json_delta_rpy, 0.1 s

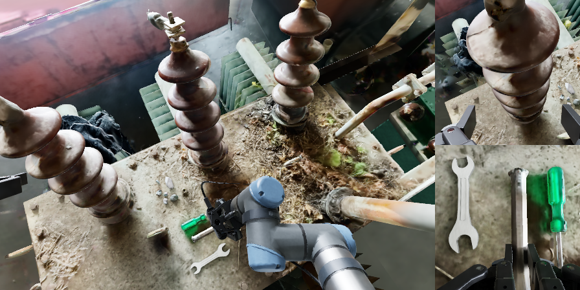R 305 -67 49, -17 35 -92, 90 43 0, 18. L 374 345 433, 49 2 -87, 1 -100 -2, 87. Camera 250 -44 857, 39 -3 -92, -4 -100 2

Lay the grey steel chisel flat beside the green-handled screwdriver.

{"right": {"position": {"x": -0.2, "y": 0.0, "z": -6.4}, "grip": 0.00}}
